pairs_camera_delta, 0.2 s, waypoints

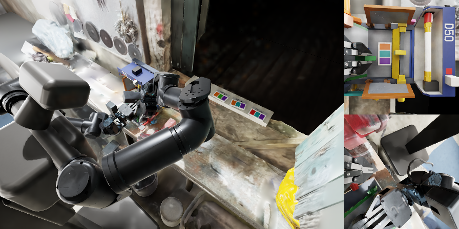R -147 28 916, -39 66 64, -30 -75 59, 0. L -172 -77 995, 64 -69 34, 76 50 -42, 10. Camera 824, 0 -64 -77

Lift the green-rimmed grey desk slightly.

R: position x=+0 y=+0 z=+0 | L: position x=+1 y=+0 z=+2 rotation rx=-1.5 ry=-1.1 rz=+0.9 grip=-10
